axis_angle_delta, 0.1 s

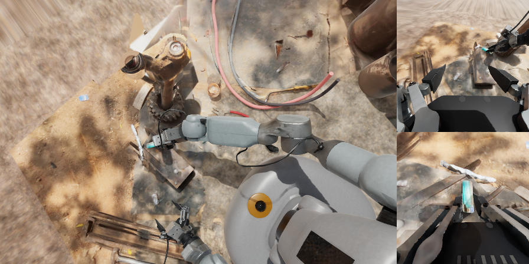R 609 30 93, 43 49 -76, 75 -66 0, 23. L 414 218 254, 80 -11 -59, -14 -99 -1, 92. Camera 419 -48 1307, 4 -6 -100, -84 -54 0

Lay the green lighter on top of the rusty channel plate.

right position: 0.1 -0.1 0.0; rotation: -0.94 -0.21 -0.28 0.1; gripper: 4.2
